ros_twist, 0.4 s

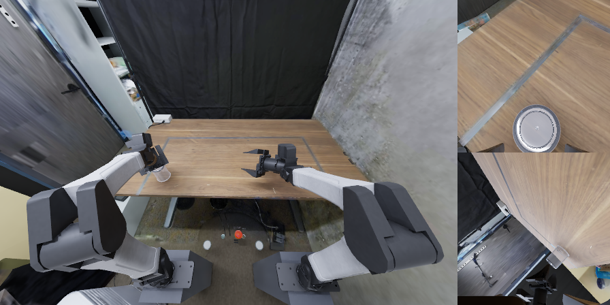R 389 -48 177, 52 76 -40, -70 10 -71, 74. L 392 397 115, 54 43 -72, 62 -79 -1, 74. Camera 4 15 642, 69 2 -73, 2 -100 -1

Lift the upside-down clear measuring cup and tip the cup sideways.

right_twist: {linear: {x: 0.000, y: 0.000, z: 0.000}, angular: {x: 0.00, y: 0.00, z: 0.00}}
right_gripper: {position: 0.073}
left_twist: {linear: {x: 0.023, y: 0.012, z: -0.028}, angular: {x: 0.00, y: 0.00, z: 0.00}}
left_gripper: {position: 0.074}
